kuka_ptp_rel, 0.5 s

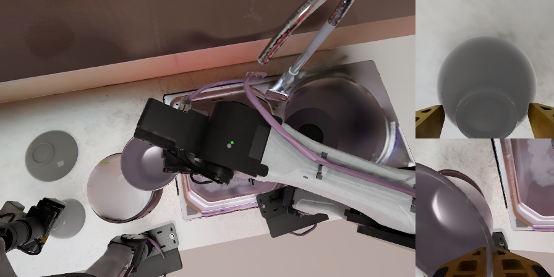R joints 54 86 89 -74 -8 75, 172 43 242, 9 34 -93, -32 -88 -35, 3. L joints 58 83 48 -46 1 7, 141 448 62, 9 12 -99, 77 -64 0, 70. Camera 98 3 699, 22 -7 -97, -29 -96 0

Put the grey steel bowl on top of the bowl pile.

R: PTP_REL {A1 8.00, A2 10.69, A3 11.97, A4 -2.27, A5 3.09, A6 6.58}
R: GRIP(0.0)
L: GRIP(68.7)
